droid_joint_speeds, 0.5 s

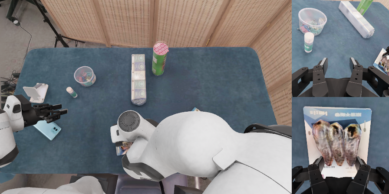R joints 31 17 15 -149 -19 166 -91, 273 79 20, 1 0 -100, 94 35 1, 62. L joints 5 -6 46 -158 -62 128 74, 326 422 138, 54 -52 -66, -40 -85 35, 46. Camera 152 3 862, 37 7 -93, 15 -99 -1

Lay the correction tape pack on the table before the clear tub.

[-0.17, -0.25, 0.19, -0.04, 0.56, -0.08, 0.03, 0.74, 0.17, -0.25, -0.31, -0.02, 0.53, -0.38, -1.02, 0.46]
